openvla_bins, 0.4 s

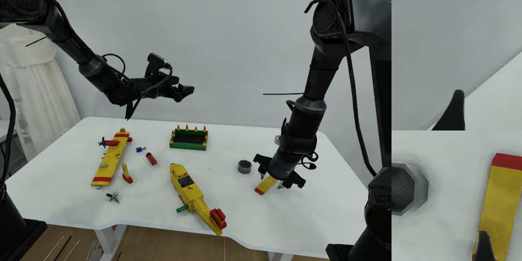R 238 154 637, 4 59 81, 80 46 -38, 48. L -42 -148 660, 74 -21 64, 64 52 -57, 75. Camera 511, 0 -85 -52

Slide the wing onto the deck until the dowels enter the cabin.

125 138 120 110 152 159 117 103 144 138 112 113 122 193
